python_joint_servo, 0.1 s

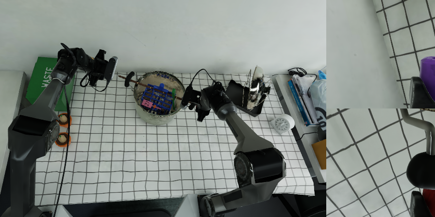R joints 8 96 -67 -17 51 -50, 370 -308 136, 28 -21 -94, 86 -38 34, 29. L joints -14 133 -124 -22 56 106, 544 80 133, 37 -40 -84, -81 30 -50, 29. Camera -1 12 864, 44 -19 -88, -10 -98 16
right.servo_j([0.142, 1.676, -1.172, -0.304, 0.894, -0.871])
right.gripper.move(0.029)
left.servo_j([-0.247, 2.325, -2.160, -0.383, 0.983, 1.858])
left.gripper.move(0.029)

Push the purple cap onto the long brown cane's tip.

right.gripper.move(0.000)
left.servo_j([-0.240, 2.355, -2.224, -0.410, 1.032, 1.924])
left.gripper.move(0.000)
